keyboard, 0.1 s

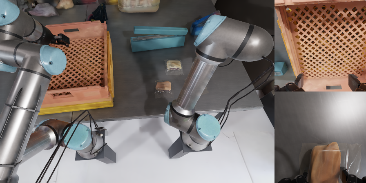R 462 918 753, -7 98 -16, -38 -18 -91, 63. L -378 525 535, -2 88 47, -100 1 -5, 88. Camera 942, -2 88 48, 100 2 0

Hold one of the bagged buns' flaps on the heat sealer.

R> a11 r23 w8 q1 x1 L> d3 f1 w4 x40
